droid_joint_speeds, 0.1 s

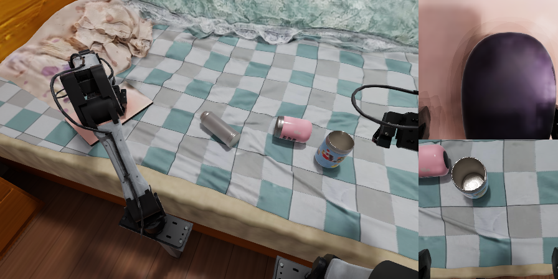R joints -13 76 97 -83 -7 -12, 272 -274 304, 47 1 -88, 0 -100 -1, 98. L joints 48 135 115 -59 1 15, 341 597 36, 13 12 -98, 54 -84 -3, 94. Camera -113 8 699, 54 21 -82, 35 -94 -1

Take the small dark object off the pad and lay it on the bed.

[0.00, 0.00, 0.00, 0.00, 0.00, 0.00, 0.00, 0.00, 0.05, 0.11, -0.04, 0.00, 0.02, 0.05]
